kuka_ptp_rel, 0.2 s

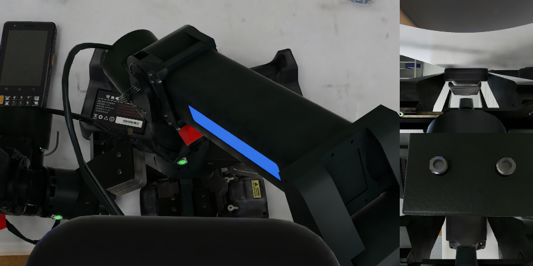R joints 37 142 113 -61 1 119, 376 33 50, 0 -2 -100, 99 13 -1, 55. L joints -5 136 61 7 60 66, 374 62 15, 11 -89 -45, 99 12 1, 68. Camera -9 4 849, 50 1 -87, 2 -100 0

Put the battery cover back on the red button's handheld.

R: PTP_REL {A1 0.10, A2 0.17, A3 0.15, A4 0.07, A5 0.00, A6 0.10}
R: GRIP(14.6)
L: GRIP(26.9)
